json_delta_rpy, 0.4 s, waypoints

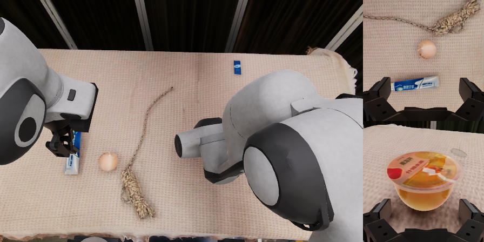R 442 -275 13, 31 -86 -40, -94 -34 0, 85. L 322 243 294, -3 1 -100, -100 1 3, 85. Camera 149 -9 841, 37 2 -93, 6 -100 1

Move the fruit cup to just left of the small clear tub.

{"right": {"position": {"x": -24.5, "y": 67.9, "z": 56.3}, "rotation": {"roll": -1.0, "pitch": -0.3, "yaw": -1.0}, "grip": 1.00}}
